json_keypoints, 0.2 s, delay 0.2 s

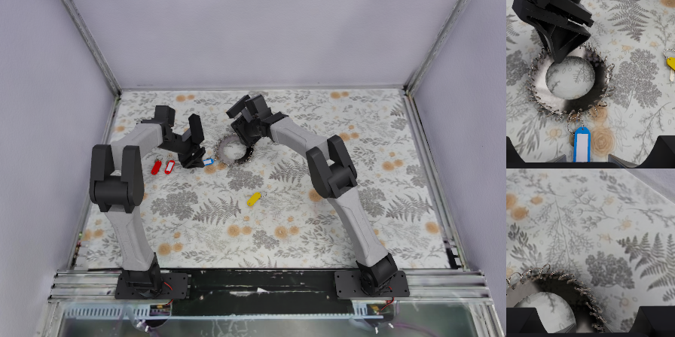R 502 46 17, 44 53 -73, 77 -64 0, 29. L 404 200 44, 17 -68 -72, -97 -24 0, 48. Camera -171 6 974, 50 1 -87, -1 -100 -2
{"right": {"points": [449.0, -17.1, 103.9, 482.9, 62.1, 16.8, 520.6, 30.6, 16.7]}, "left": {"points": [384.2, 281.2, 130.1, 371.3, 191.7, 44.2, 437.0, 207.8, 44.2]}}

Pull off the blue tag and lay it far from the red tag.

{"right": {"points": [449.0, -17.1, 103.9, 494.1, 52.8, 16.7, 509.4, 40.0, 16.7]}, "left": {"points": [385.4, 282.1, 120.1, 370.7, 192.6, 34.6, 436.4, 208.7, 33.2]}}
